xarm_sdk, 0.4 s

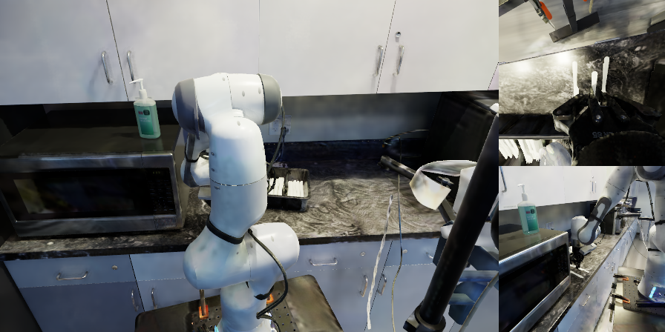R 469 -34 47, 3 -1 -100, 38 93 1, 13. Camera -465 112 818, 83 -23 -50, -26 -96 0
arm.set_servo_cartesian([469.2, -34.2, 47.0, 179.6, 1.8, 157.9])
arm.set_gripper_position(127)

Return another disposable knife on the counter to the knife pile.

arm.set_servo_cartesian([476.3, -131.4, 134.9, 180.2, 1.9, 157.4])
arm.set_gripper_position(0)
